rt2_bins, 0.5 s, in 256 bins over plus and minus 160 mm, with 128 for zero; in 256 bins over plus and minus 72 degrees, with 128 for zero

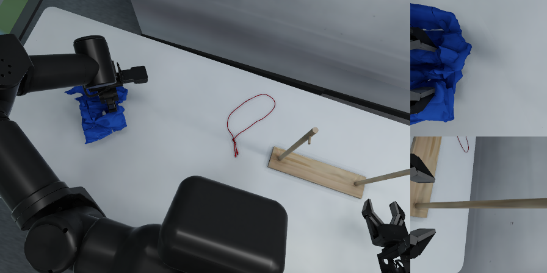R 308 -458 158, 90 23 -37, 23 -97 -4, 70. L 358 451 116, -9 13 -99, -81 -59 -1, 54. Camera 105 26 1122, 23 8 -97, 32 -95 0

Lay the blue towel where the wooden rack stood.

0 128 128 128 128 128 128 87 128 130 117 127 128 128 77
